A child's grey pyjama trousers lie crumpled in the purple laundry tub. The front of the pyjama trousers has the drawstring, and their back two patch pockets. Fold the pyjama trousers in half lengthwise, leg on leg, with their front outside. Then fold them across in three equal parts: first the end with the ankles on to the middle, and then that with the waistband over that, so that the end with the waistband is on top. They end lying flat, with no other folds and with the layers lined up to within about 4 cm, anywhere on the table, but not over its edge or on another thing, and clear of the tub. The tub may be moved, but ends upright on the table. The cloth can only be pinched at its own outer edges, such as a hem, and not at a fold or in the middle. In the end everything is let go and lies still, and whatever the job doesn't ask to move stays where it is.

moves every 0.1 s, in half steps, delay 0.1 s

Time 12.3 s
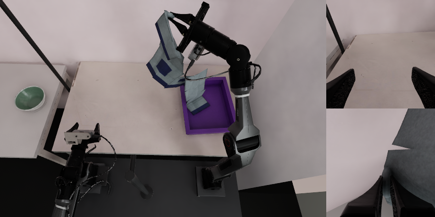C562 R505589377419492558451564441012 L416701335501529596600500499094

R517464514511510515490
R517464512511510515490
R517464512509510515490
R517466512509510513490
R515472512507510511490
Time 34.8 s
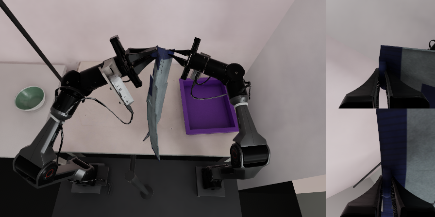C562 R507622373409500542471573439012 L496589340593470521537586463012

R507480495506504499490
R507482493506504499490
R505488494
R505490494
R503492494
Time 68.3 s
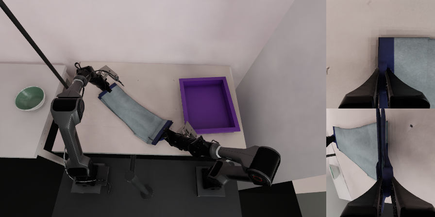C562 R504721329443570543556572459012 L422727405512596526575508435012

L552374465529494527490
L552384461530494525490
L559400454528496525490
L563410448528498523490
L562436446524498520490
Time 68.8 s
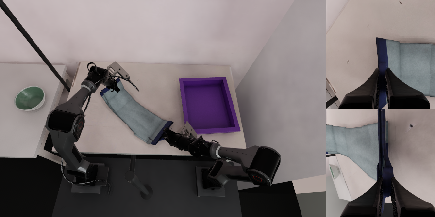C562 R504721329443570543556572459012 L435705396495591541572532439012

L557454449520500518490
L551468457517500516490
L548482459515500516490
L550490459515500516490
L548496459513500515490
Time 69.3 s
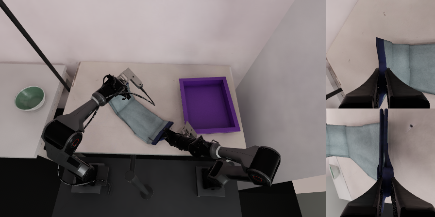C562 R504721329443570543556572459012 L450698384487586550568544442012

L546508460513500515490
L546518460512498517490
L544524462512498517490
L542532466512496517490
L537540470514496519490
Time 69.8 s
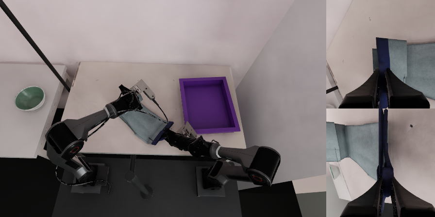C562 R504721329443570543556572459012 L465702372484582555565551444012

L531544473514496519490
L514532485512496519490
L505524494512498517490
L502518498514498518490
L500518500514498518490
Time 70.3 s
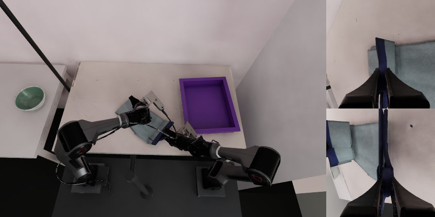C562 R504721329443570543556572459012 L473711365481580557565554446012

L500514500514500518490
L496510504512498517490
L491506507512498517490
L489506507512498517490
L491506507512498517490
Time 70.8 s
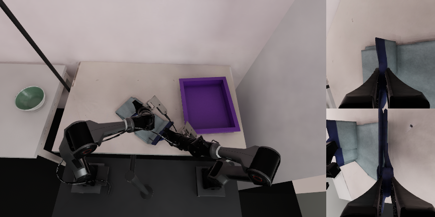C562 R504721329443570543556572459012 L476714363479578559563557448012

L491508505511500515490
L491508505511500515490
L489506507509498515490
L487506509509498515490
L485506509507498515490
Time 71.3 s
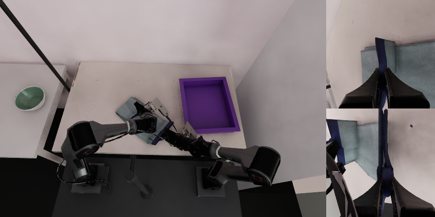C562 R504721329443570543556572459012 L477715362478576561562559449012

L485504511507498513490
L487504511507498513490
L487504511507498513490
L487504509505500511490
L491502505503500506490
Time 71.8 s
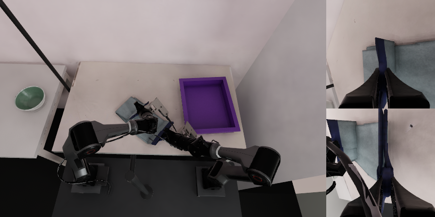C562 R504721329443570543556572459012 L476715363475574562560562450012

L494502501
L494502499
L494502499
L496500500
L496500500
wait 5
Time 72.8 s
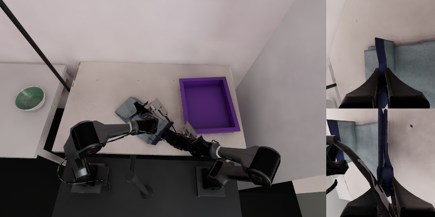C562 R504721329443570543556572459012 L475715364474573563559564451012

L502492496500504496517
L503482492501506490517
L505458486502508480520
L510426485507510473510
L498408482511506467506
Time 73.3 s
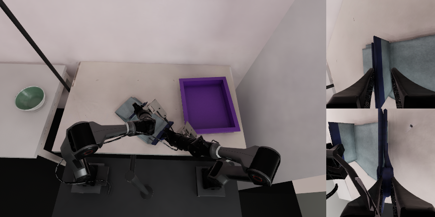C562 R504721329443570543556572459012 L474714361478575563561561449034

L482406480511502467500
L458426482507496471506
L441444484505490474505
L449462491504490480500
R483478512500500502490 L448474495504488482506
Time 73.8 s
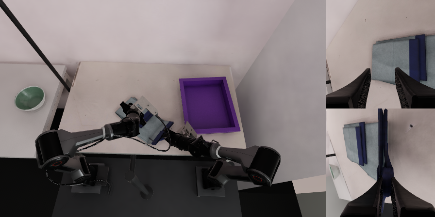C562 R504721329443570543556572459012 L464701356489575565573550453042

R465458525499500506490 L446480497504486482506
R450440535499500510490 L442482496502484482500
R457448530499500510490 L460484500504488484500
R457448530497500508490 L460486500504488484505
R452446533497500506490 L452486499506486482505
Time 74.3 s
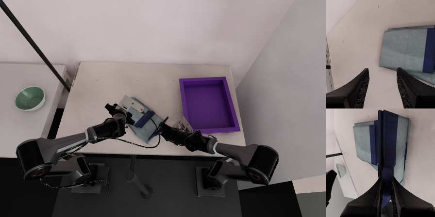C562 R497713334440568543554574459012 L451699353487576563582545463050

R446438539497500508490 L442486500506482480500
R457448530499500506490 L460486502506488482500
R455450532 L462488502508486483505
R448450537 L458488502510484483505
R438442542500502504490 L447486503512480481500
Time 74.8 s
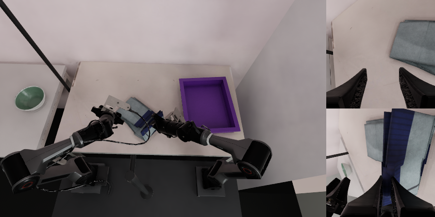C562 R488706341439568541553573458012 L439699351485576563589538475055

R453450531 L463488506510488485500
R449456531 L465488507512488485505
R438460534500500502490 L461488506512486485505
R428456541 L451486505514480483500
R447458529 L471486509511488487500
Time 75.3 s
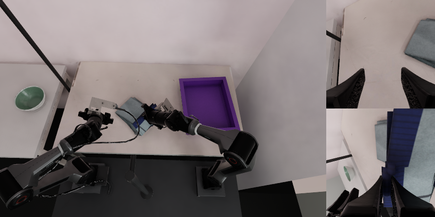C562 R476701351441570541554571455012 L424698349481574564595530494061

R447466529502500502490 L469486509513488489505
R440472534502500500490 L463486508515486489505
R427472543500500500490 L451486507517480490500
R449468527 L471486513513488493500
R451476525502500502490 L471484513515488495500
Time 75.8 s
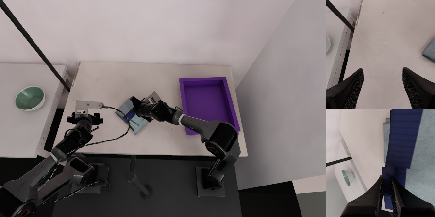C562 R465703358444573539556568453012 L413698346475572565596524510066

R447486529502502500490 L462480514517486496500
R436492536502502500490 L449480511519482496500
R456480522 L468480515516490500500
R458482520502502502490 L492480521512500501500
R453486525502502500490 L510482525508508501500
